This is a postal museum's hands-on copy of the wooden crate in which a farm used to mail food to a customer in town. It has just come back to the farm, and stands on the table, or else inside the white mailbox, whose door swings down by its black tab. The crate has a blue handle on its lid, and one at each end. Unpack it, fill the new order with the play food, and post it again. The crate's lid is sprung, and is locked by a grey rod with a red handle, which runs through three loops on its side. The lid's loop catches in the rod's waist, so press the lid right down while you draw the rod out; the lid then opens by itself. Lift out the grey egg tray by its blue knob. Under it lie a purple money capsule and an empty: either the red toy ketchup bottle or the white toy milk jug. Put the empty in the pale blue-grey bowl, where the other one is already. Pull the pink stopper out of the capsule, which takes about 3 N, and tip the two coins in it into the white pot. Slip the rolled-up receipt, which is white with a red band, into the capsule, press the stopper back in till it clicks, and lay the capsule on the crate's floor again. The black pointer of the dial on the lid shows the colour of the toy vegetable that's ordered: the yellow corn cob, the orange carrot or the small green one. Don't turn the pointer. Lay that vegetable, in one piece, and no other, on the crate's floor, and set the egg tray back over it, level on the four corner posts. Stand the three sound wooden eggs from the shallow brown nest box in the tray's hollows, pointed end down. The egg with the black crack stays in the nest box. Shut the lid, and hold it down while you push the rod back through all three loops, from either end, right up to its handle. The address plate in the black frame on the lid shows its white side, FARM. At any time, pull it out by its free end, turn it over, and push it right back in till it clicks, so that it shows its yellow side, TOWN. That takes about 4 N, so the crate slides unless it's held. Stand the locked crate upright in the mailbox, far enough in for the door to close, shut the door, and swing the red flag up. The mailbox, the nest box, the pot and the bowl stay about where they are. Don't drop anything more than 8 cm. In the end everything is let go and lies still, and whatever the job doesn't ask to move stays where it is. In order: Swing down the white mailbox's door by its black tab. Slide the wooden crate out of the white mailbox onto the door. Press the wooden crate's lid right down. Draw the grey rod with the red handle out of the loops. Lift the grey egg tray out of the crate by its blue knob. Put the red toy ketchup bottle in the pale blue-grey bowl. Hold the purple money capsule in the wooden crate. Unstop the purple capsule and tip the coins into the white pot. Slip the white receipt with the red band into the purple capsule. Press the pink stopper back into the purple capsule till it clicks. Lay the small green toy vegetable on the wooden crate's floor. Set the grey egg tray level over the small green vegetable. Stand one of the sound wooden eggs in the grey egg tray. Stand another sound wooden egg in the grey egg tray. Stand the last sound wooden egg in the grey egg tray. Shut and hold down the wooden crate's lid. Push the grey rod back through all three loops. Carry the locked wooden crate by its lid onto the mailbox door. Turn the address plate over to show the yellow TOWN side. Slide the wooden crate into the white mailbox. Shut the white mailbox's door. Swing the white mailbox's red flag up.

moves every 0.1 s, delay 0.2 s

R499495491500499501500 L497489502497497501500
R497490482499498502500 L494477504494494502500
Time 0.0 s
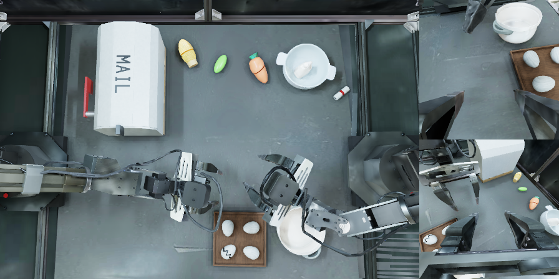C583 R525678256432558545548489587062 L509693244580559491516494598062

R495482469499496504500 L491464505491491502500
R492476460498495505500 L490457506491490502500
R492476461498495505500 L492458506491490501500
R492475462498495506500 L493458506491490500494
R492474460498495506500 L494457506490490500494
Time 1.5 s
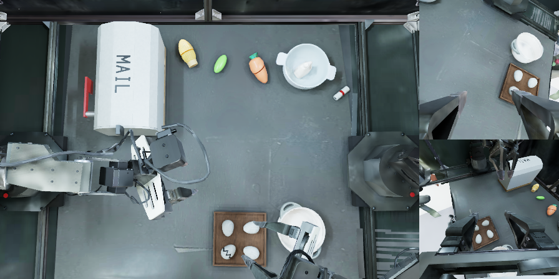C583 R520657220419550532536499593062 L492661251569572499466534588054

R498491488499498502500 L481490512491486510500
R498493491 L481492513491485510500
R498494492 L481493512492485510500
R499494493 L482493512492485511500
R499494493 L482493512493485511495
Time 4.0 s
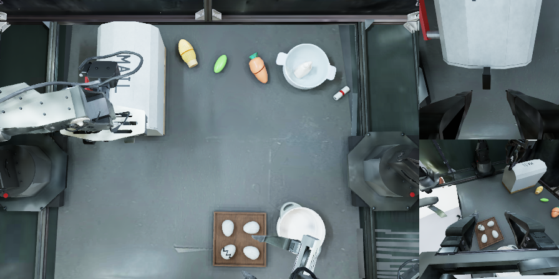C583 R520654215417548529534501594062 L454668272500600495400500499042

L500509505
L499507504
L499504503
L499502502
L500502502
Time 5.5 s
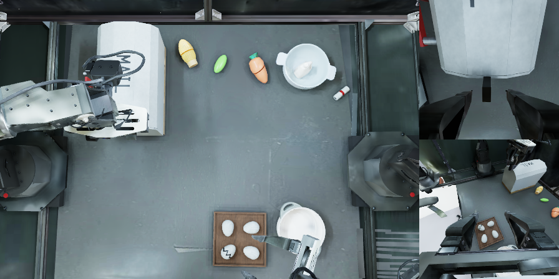C583 R520654215417548529534501594062 L454671274499600495400499500042

hold
L501502502501500500484
L502504503501500500484
L502504503500500500472
L501503501500500500479
L500501500500500500490
L502501500
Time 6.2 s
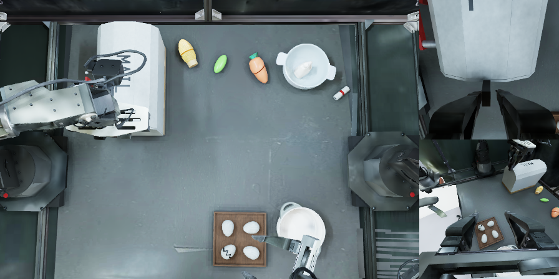C583 R520654215417548529534501594062 L454672275499600496400499500013

L502501500
L502501500
L502503490504500499490
L502505480507500499490
L502509468511500499504
L502512461512501500490
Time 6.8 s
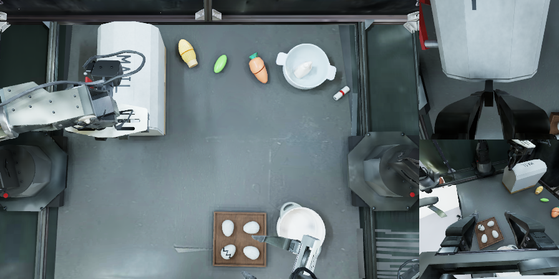C583 R520654215417548529534501594062 L454672273499600500400499499010

L502517457512501500500
L501520458512502500490
L501524461512501500490
L500527463513501500490
L500530466513501500490
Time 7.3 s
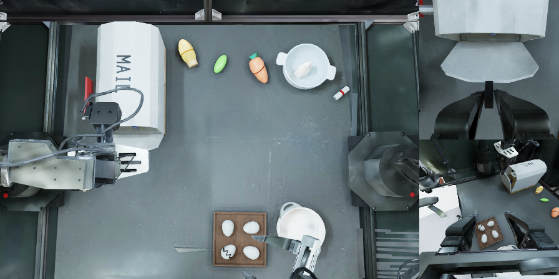C583 R520654215417548529534501594062 L454677260499598519400499498010

L500532469513502500490
L500535473513502500490
L500536475513501500490
L500537480512501500490
L499535484511502500490
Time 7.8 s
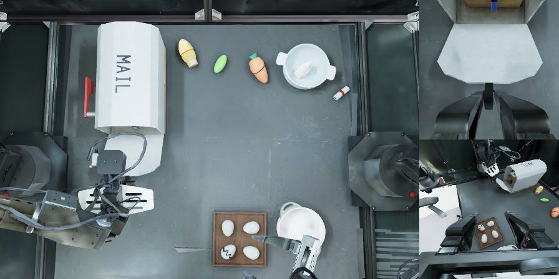C583 R520654215417548529534501594062 L454692246498591541400498498010

L499525489508502499490
L499521492507501499490
L499519493506501500490
L499517494505501500490
L499514495505501500490
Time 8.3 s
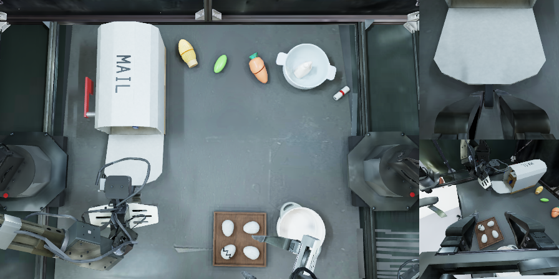C583 R520654215417548529534501594062 L454704243498584554400499498010

L499512496504500499490
L499510496503500499490
L500509495503500500490
L499508496
L499508495503501500490
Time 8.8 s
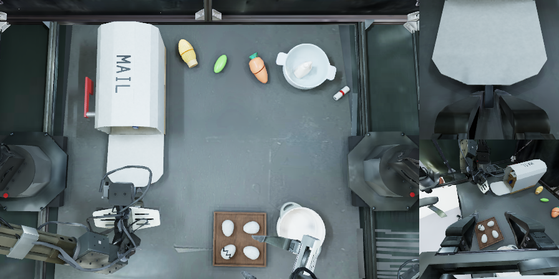C583 R520654215417548529534501594062 L454709242498581559400499499010

L499507495
L500504495
L499502495
L499500495500500499526
L499500495500500499527
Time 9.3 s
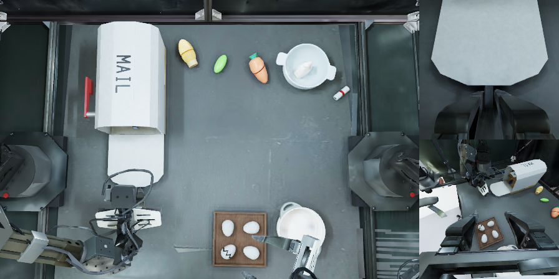C583 R520654215417548529534501594062 L454712242498579562400498499010

L499500496500500499520
L500499496
L500499497
L500499497
L500499497
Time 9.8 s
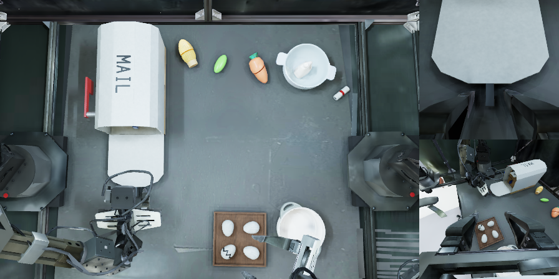C583 R520654215417548529534501594062 L454712242498579562400498499035

L500499497
L500499497
L500499497
L500499497
L500499498
L500499499
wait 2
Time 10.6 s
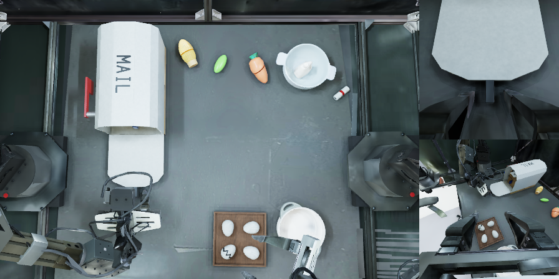C583 R520654215417548529534501594062 L454712241499579562400499499035

hold
L500490500
L500481498
L501475499
L501475501501501500500
L502478507504501500500
L503481512506501500500
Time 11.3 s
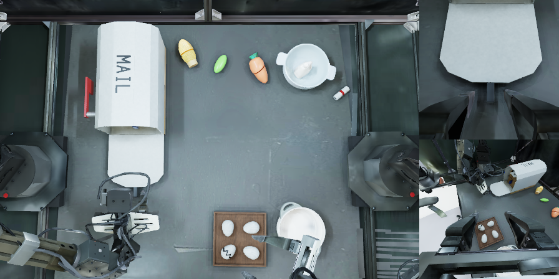C583 R520654215417548529534501594062 L454705241498578562400499498035

L505482524510501500500
L507482534514501500500
L505488528510500501500
L503490532510499501500
L502492537512500501500
